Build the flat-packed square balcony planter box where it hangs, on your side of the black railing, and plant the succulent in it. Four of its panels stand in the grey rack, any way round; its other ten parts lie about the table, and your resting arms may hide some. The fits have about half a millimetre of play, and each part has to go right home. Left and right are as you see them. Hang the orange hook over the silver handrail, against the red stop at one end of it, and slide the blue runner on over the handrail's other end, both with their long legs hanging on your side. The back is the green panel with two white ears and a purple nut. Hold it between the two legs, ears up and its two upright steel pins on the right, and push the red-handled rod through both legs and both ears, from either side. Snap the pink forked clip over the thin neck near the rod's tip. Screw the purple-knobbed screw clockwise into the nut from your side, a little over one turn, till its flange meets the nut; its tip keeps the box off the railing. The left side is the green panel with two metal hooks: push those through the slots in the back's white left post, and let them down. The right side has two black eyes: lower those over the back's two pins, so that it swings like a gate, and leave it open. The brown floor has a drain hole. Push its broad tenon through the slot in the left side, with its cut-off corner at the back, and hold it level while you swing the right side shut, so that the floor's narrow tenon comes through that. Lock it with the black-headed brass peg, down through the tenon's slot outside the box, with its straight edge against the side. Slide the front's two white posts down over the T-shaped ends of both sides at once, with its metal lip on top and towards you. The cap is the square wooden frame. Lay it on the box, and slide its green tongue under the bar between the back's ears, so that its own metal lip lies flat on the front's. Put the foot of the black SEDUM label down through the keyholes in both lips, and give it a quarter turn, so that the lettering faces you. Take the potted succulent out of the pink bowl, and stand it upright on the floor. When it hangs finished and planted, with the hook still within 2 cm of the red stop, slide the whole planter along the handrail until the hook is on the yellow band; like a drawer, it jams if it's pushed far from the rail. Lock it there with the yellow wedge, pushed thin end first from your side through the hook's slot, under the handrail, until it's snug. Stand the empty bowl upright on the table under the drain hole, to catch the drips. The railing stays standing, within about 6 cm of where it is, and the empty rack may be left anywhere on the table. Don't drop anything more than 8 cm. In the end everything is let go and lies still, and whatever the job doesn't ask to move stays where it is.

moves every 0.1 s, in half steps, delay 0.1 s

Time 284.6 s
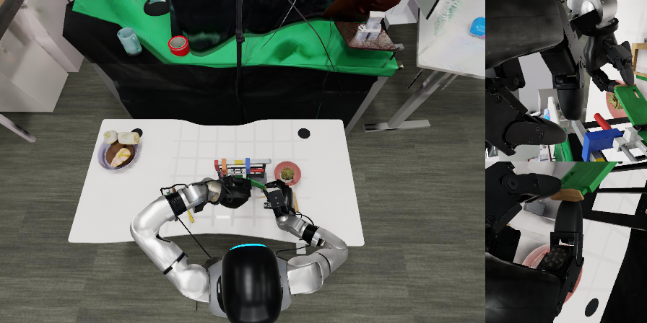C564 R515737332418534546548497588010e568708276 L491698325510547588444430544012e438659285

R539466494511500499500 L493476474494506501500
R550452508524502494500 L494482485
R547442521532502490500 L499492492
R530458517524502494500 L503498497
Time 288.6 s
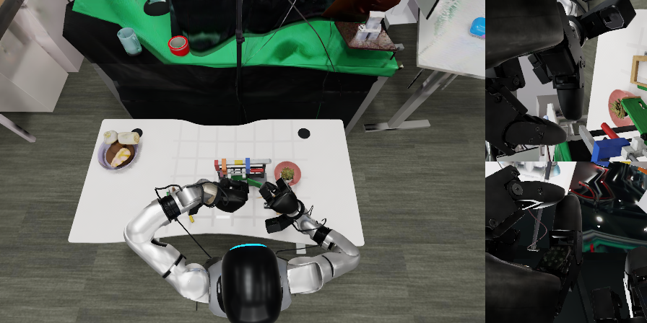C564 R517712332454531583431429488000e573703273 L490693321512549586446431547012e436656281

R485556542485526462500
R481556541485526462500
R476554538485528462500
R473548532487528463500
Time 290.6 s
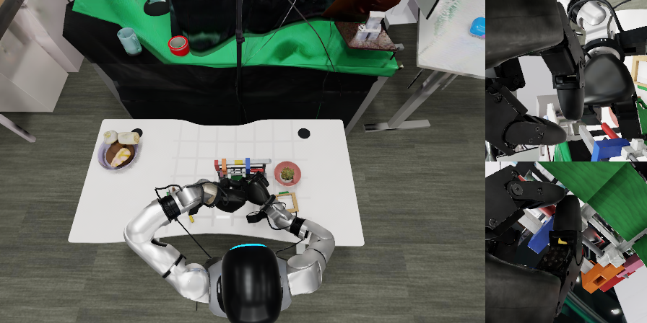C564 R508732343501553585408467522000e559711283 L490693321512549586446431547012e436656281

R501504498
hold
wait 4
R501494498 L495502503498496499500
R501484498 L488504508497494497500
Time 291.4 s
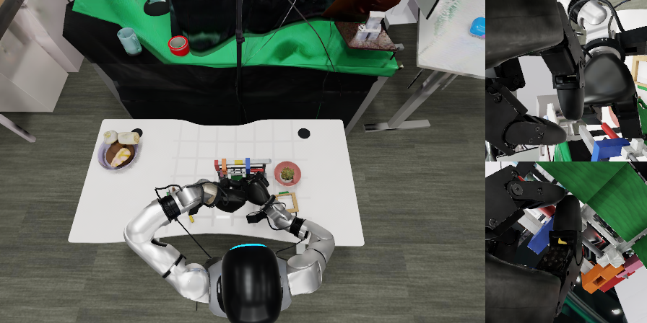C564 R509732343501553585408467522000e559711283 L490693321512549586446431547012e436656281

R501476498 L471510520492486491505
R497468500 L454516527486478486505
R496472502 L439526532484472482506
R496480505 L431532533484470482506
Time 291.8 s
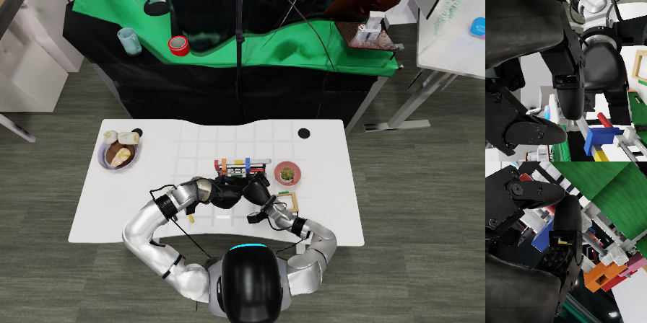C564 R509730342502555584408469523000e560710283 L485694325508553584438436545012e434658280

R499486504 L445526525487476484505
R499486504 L446532520490480487506
R499486504 L445542516493480486506
R499486504 L433550517493478486506
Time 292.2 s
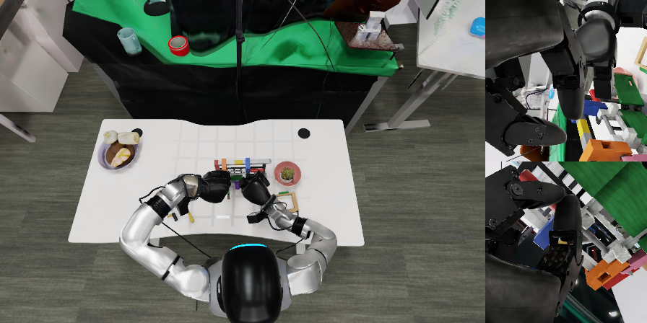C564 R509729342502554584408469522000e560709284 L476700329501559580426447540013e431662279

R499490504 L435552516497478487507
R499494502 L437554513502480488506
L437558510505480488506
L458536507504486493505
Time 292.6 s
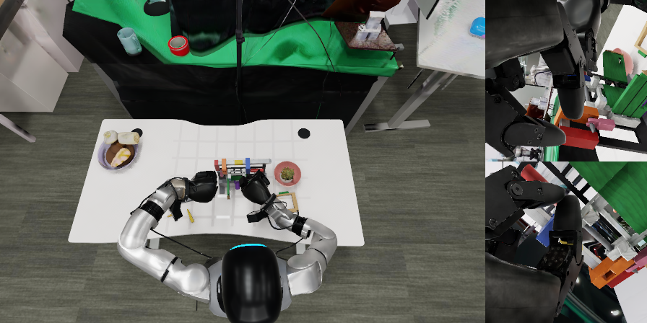C564 R509728343501554584408468522000e560709284 L465709331495562578417454531015e428667276

L452528507502480488506
L441528508501474483506
L448524506500476484506
L451520506500476482506
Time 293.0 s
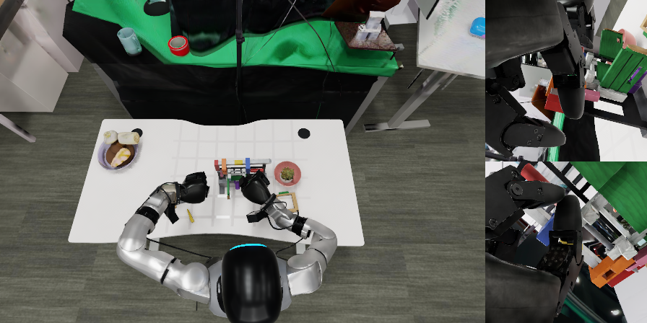C564 R509728343501554584408468522000e560709284 L456715333490562578410460520016e426671274

L449526502496472476505
L439540496493466471506
L438544493493464471506
L443550487495464472505
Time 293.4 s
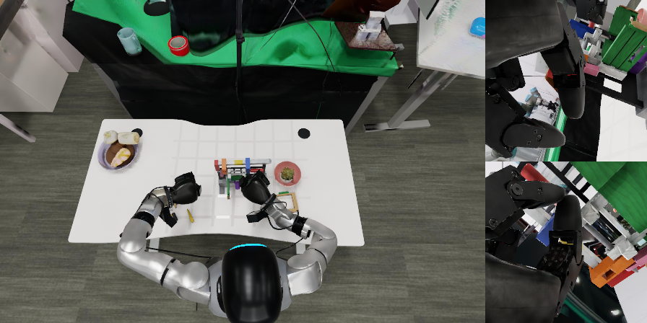C564 R509728343501554584408467522000e560709284 L447721333485566574404473505018e425675272

L449556480493466474505
L465536486497476482505
L466536482497476485505
L467540477496476486500
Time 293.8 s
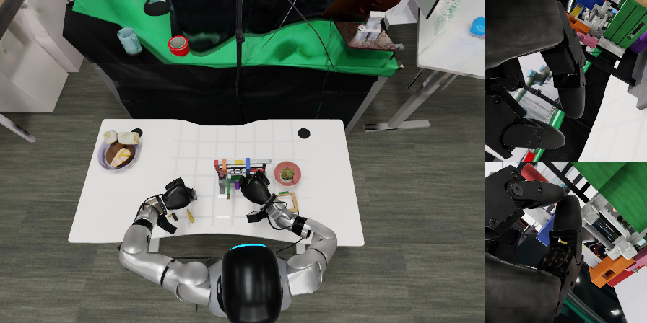C564 R509728343501554584408467522000e560709284 L439729331482571568402486488018e424681271

L465546473494476485500
L477526484498484490500
L479522485498486493500
L481522482497488495500
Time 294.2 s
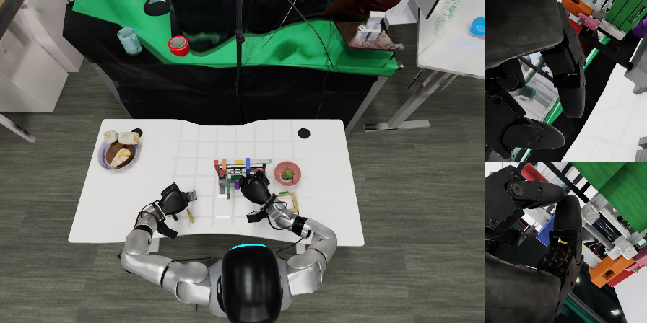C564 R509728343501554584408467522000e560709284 L435735328479574564403492477018e424684269

L481524479497488495500
L484520482497490495500
L487518484495492496500
L487516487497492497500
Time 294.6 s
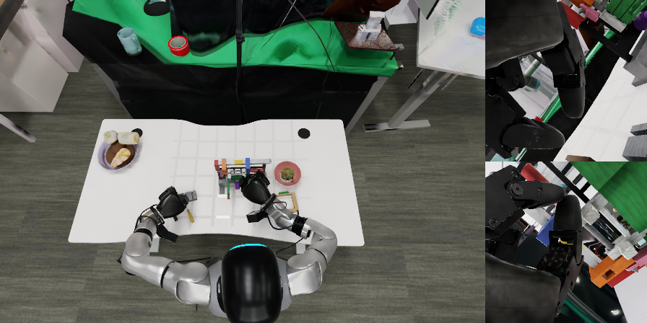C564 R509728343501554584408467522000e560709284 L432738326478575562404495472018e424686268

L489516485497494497500
L489516483497494497500
L487516484497492497500
L490512487497494497500
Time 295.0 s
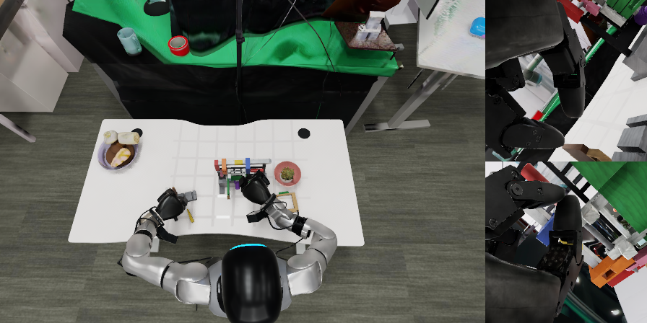C564 R509728343501554584408467522000e560709284 L431740324477576560405496469018e424687268

L493508489
L496506492
L496506492
L496506492
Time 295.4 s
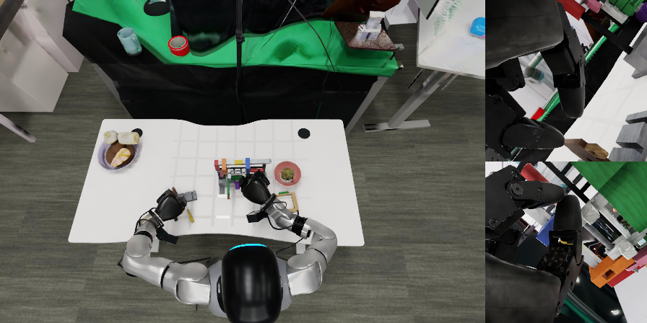C564 R509728343501554584408467522000e560709284 L430741324476576560406497467019e424688267

L498506490
L498504493
L499504494
L498502496
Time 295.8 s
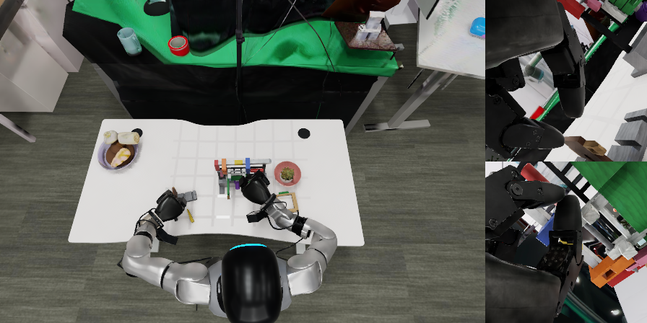C564 R509728343501554584408467522000e560709284 L430741323476577559406497467019e424688267

hold
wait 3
L498508506
L495514509
L492524519500500500496
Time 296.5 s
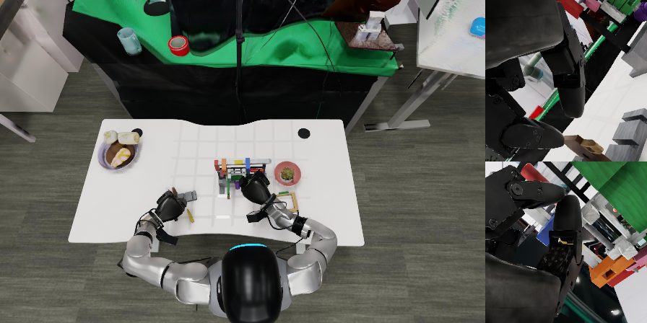C564 R509728343501554584408467522000e560709284 L430742323477577559406497467019e425689268

L489530522
L489522517
L485514511
L488512511
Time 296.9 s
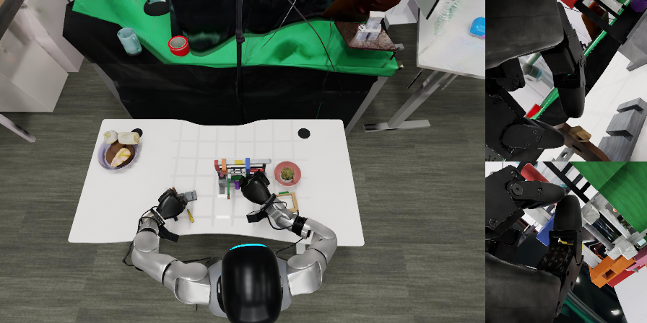C564 R509728343501554584408467522000e560709284 L429746327477577559406497467019e428694271

L495512509500500500483
L493504505500498503483
L494500501500498503490
hold
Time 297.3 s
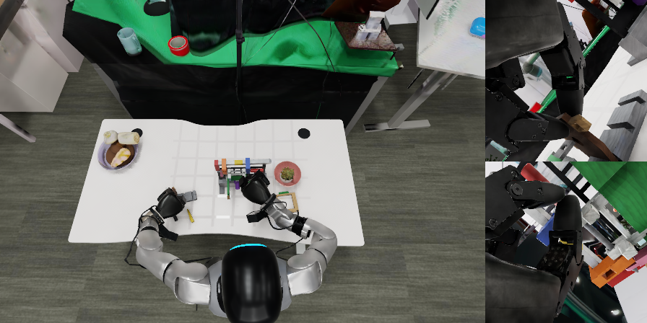C564 R509728343501554584408467522000e560709284 L428748328476577559406497467005e430696273

hold
hold
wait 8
L500500500500500497499
L500500500501500493499
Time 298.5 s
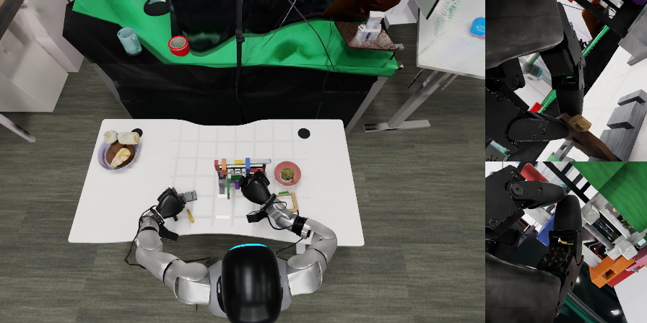C564 R509728343501554584408467522000e560709284 L428748328476577560406497467005e430696273

L500492500501500493499
L500484500
L503476500
L503470503
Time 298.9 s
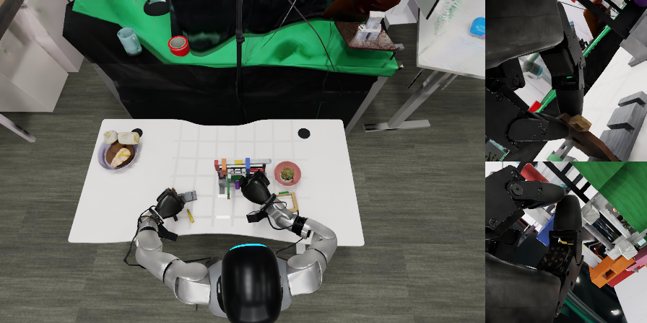C564 R509728343501554584408467522000e560709284 L428747327478578558406498466005e429695272

L503470505
L505472507
L505480507
L508486506
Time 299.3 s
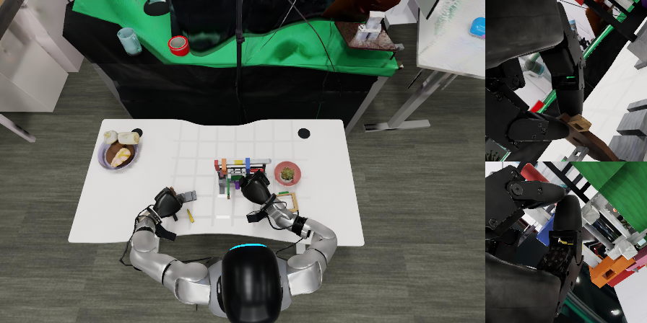C564 R509728343501554584408467522000e560709284 L427744327477578558406498465005e427692271

L508490506
L505490507
L505490507
L505490507
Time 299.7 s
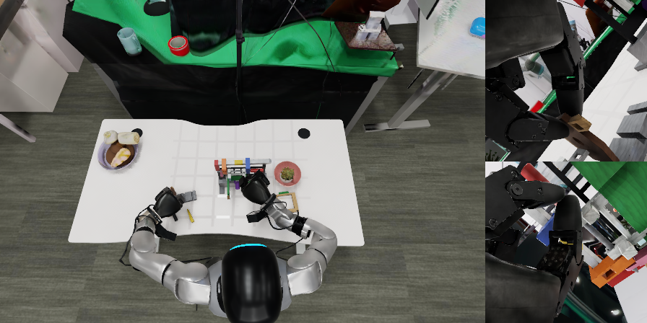C564 R509728343501554584408467522000e560709284 L428743327477578558406499465005e427691271

L503492505
L503494503
hold
hold
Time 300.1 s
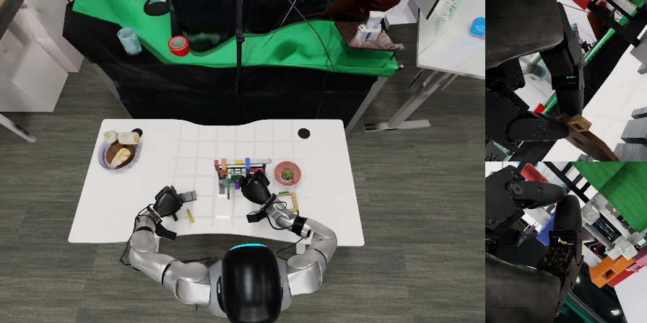C564 R509728343501554584408467522000e560709284 L428742328478577559406500466005e427691271

hold
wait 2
R502496494499498502514 L506488502
R503494487495496503506 L513478503501500498499
R508480468489488507506 L524462509505500491499
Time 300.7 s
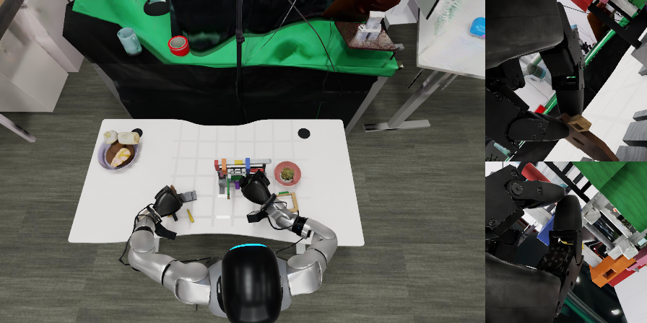C564 R509728343501554584408467521001e561708284 L428741328478577560406500466005e426690271

R510472451486480507506 L533454514508500484499
R516448430482472506508 L539436522513498472499
R515430416479466503508 L542424527518498463499
R537418427474478507512 L545416530520496457499
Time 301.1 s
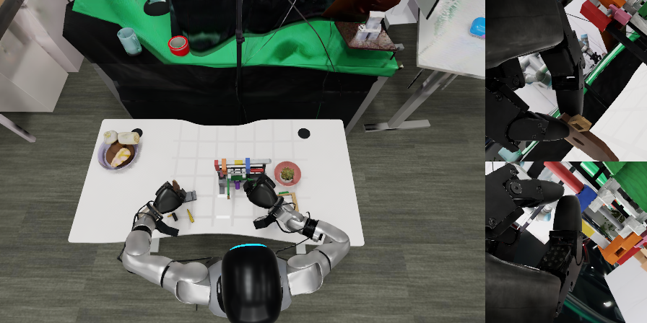C564 R513721335491559580407467514002e569701280 L433732330485575564406510467005e424686269

R553418440467490511511 L548410530522498455499
R556432461466504519511 L542410527520496457499
R547446472467510524509 L539414525517494457499
R530466483474510522508 L529434519513494466499
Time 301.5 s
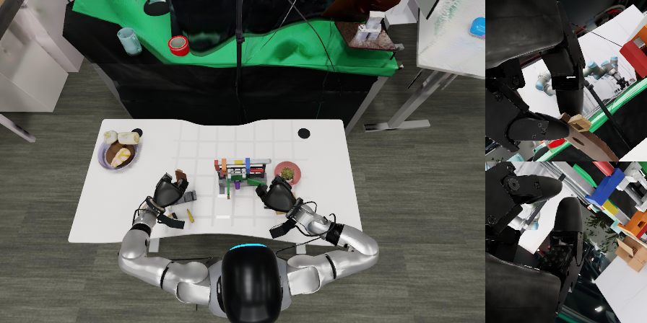C564 R522708325484571569408464516008e580683272 L439717335501568573412535468005e423682268

R530472486475512521508 L529434519508492465499
R530476483472514524507 L530428520506490461499
R526484488477512518507 L526444516504492470499
R517488489476510522507 L527448515501490467499
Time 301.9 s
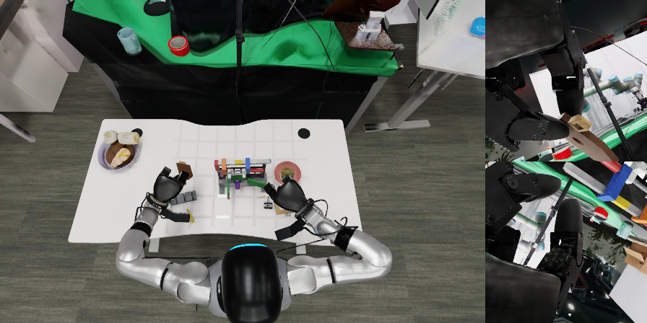C564 R527702321480578559414457528011e580671266 L442706337510564576422553466005e423680267

R514490486473510527507 L528448516497488463499
R518494484466512529507 L536444517490486455499
R514496483463510532507 L538450516485488456499
R510502488463510532507 L542460512479492456499
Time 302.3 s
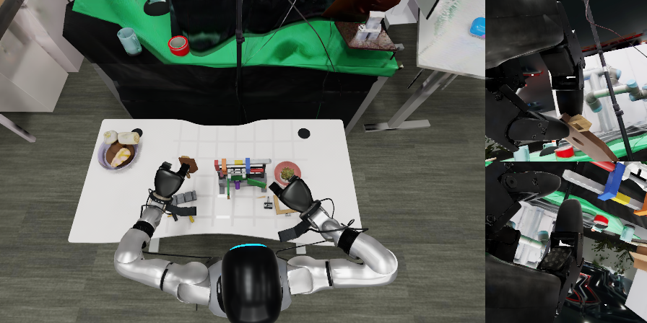C564 R527700317470583548422450538013e578662262 L446699340517564575437566458005e423678267

R512504492462510530507 L545466509478494458499
R509506495463510532507 L550472505476498457499
R511508496464512530507 L554474504476500457499
R510510498464512530507 L561474499475506458499
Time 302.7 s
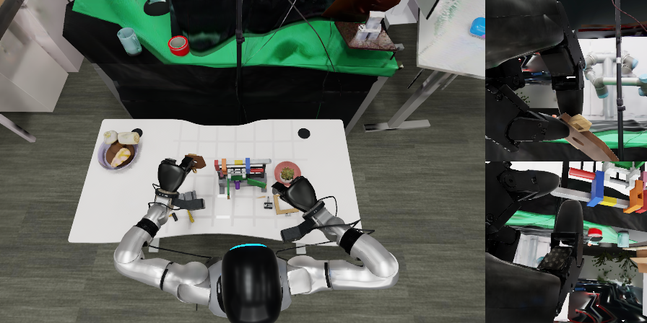C564 R526700314456584531433446551016e577659261 L452694342529568567456572446005e423677268

R510512501464512530506 L565474497477508460499
R509514505464512530507 L568474494477510460499
R509516505464514530506 L569476492478512458499
R509518508464514530507 L567476491478512458499
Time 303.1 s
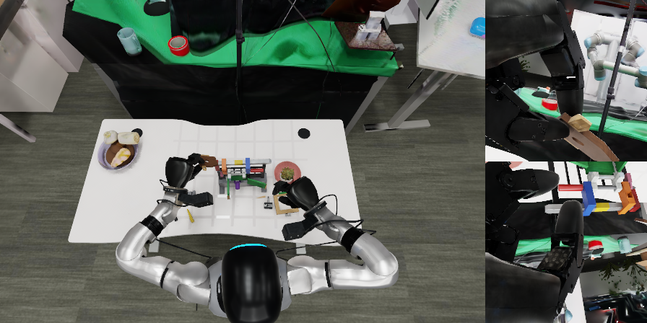C564 R525700312442579518446446564018e578661261 L461691342547569556471571436005e424677270

R511518509464514530506 L569476490477512460499
R509520511464514530506 L567478488477512460499
R511522512466516529506 L564482486475512461499e510520519
R511524512466516529505 L560490485472510461499
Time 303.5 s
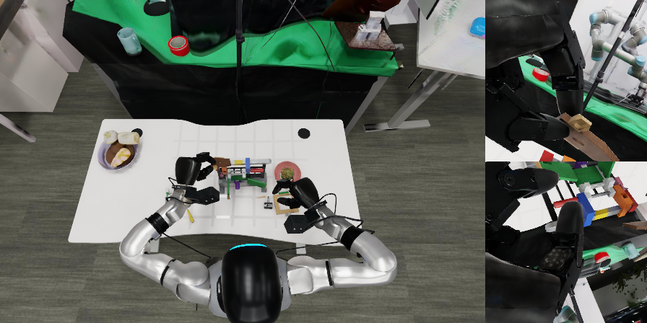C564 R524702312429570506459451577019e579665263 L471690341564563543483566427005e425679273

R511526512466518529505 L557492485471508463499
R510528513464518527505 L551500483469506466499
R508528515464518527505 L548510480466506469499
R508532515465518526505 L545516478465506470499
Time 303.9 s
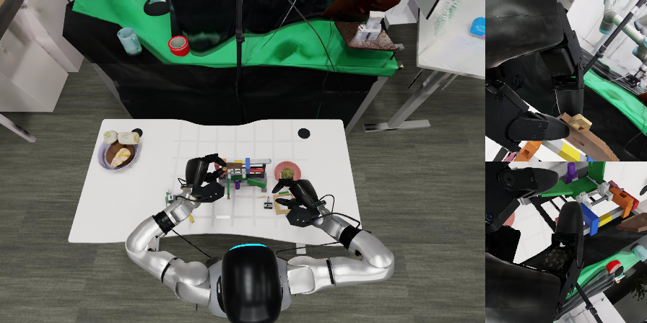C564 R523704313417556500473462588019e580670265 L479692339578556529494553416005e427682276

R510536513464518525505 L543522476462506474499
R508538512464518525505 L540528474461504478499
R508540512462518523505 L540532471460504479499
R505544512462518523505 L539536465459506481499
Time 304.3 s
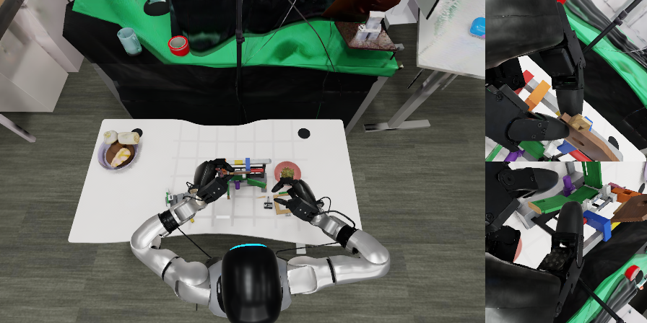C564 R521708314409542497486477596019e581676267 L485698336585550516498533406005e429685279

R502544510462518520505 L538536461457506483499
R502542507465516517505 L536534460459506487499
R505538504471512513505 L532528462465508489499
R505530504477510509505 L528522466471508491499
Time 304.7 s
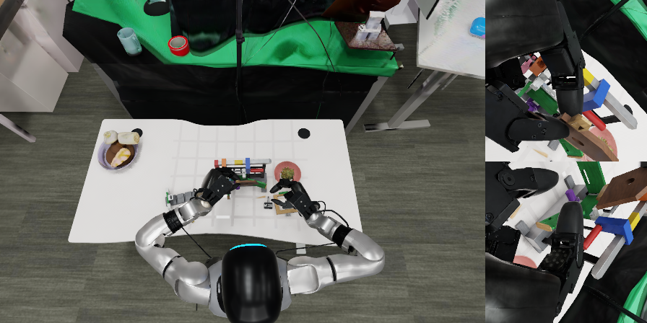C564 R520713315404528497496496600019e581682269 L490706331589546502498508400005e431687280

R506522502485508506505 L523516470478506492499
R507518501487506503505 L523514472482506493499
R507514504493504502505 L519510477485506493499
R509514502493504499505 L518508479487506494499
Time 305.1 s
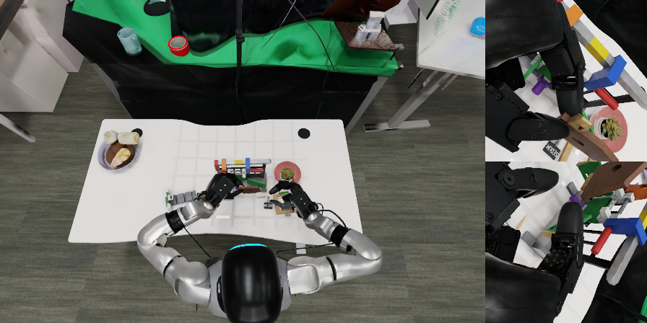C564 R519715316403524497498504600019e581684269 L492710327590543495497495400005e432688281

R506512502494504501505 L517506480488506495499
R509510502496504499505 L513504485491504495499
R509506502497504500505 L514504483491504495499
R509506502498504499505 L514502483491504495499
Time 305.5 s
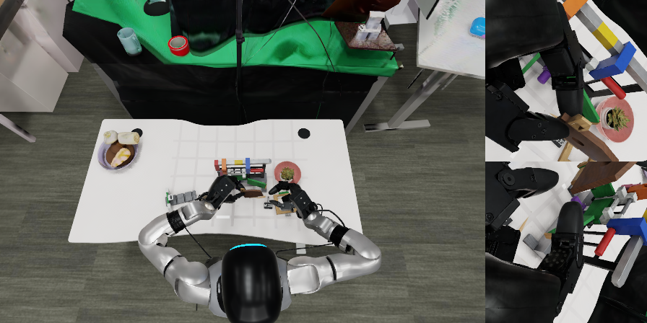C564 R519716316403523497499506600019e580685269 L493711325590542491496488401005e432689281

R509506502498504499505 L516502484493506496499
R507504504498502499505 L513500487495506496499
R504502501498500499505 L512496492498504496499
R503502500500500500505 L511494493
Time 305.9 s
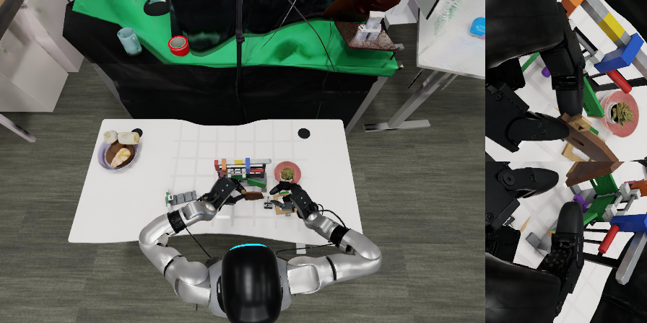C564 R520716316403523498500507600019e581685269 L494713323590541489495485401005e433689281

R500500500500500500505 L509494495
R500500500500500500505 L509494495
R500500500500500500505 L507494495
R500500500501500498505 L505494497
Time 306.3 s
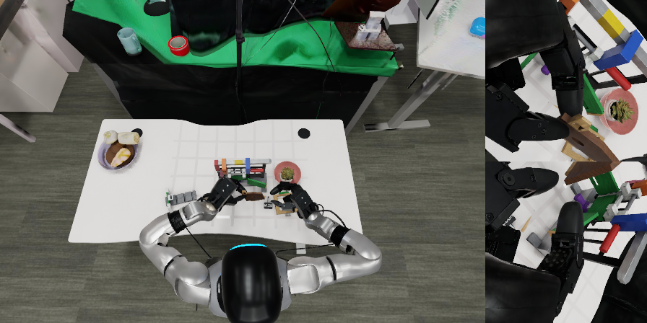C564 R520716316403523498500508600019e581684269 L495713323591541488494484401005e433689281

R500500500501500498505 L503496500
R500500500500500500505
R500500500500500500505
R500498500500500500505
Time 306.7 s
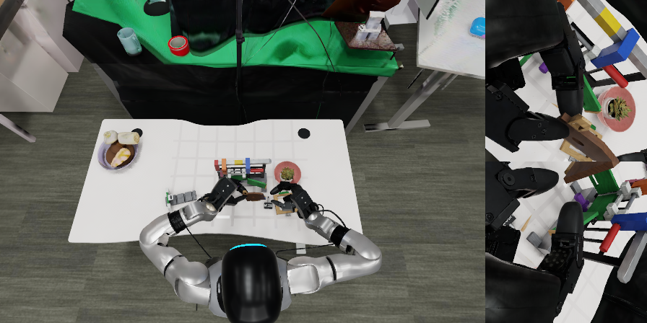C564 R520716316403523499501508600019e581685269 L495712322591540487493484401005e433689281

R500500500500500500505
R490500499
R480502499
R473504495497500500496
R474506494
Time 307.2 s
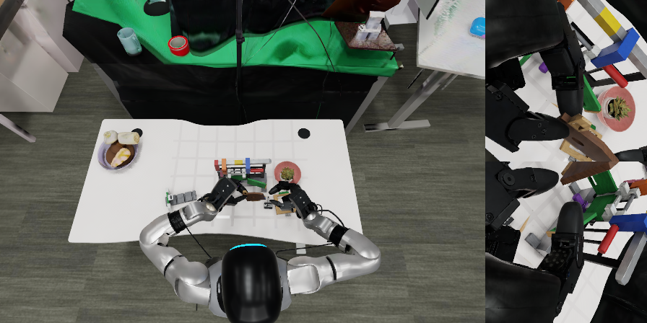C564 R518716316403523499501508600019e580686270 L495712322591540487493484401005e433689281

R478506495
R480504496
R484504497
R484504497
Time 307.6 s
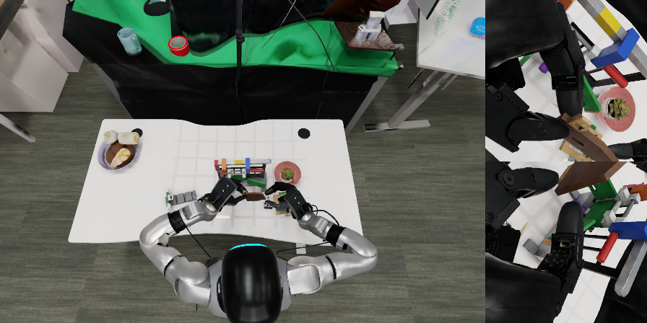C564 R515717316403523499502509600019e579688271 L495712322591540487493484401005e433689281

R484504497
R481504497
R487502497500500500482
R493500496500500500482
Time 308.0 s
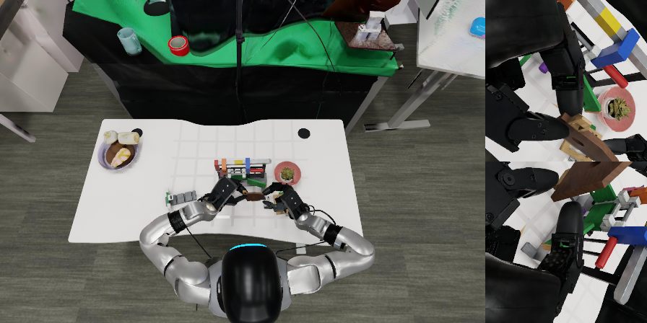C564 R513718316403523500502509600016e579690272 L495712322591540487493484401005e433689281

R497498497500500500489
hold
hold
hold
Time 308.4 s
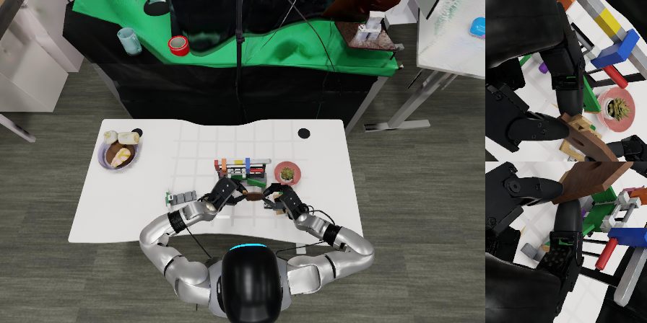C564 R512718316403524500502509600005e579690272 L495712322591539488493484401005e433689281

hold
hold
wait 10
L500500500500500500516
L500500500500500500516
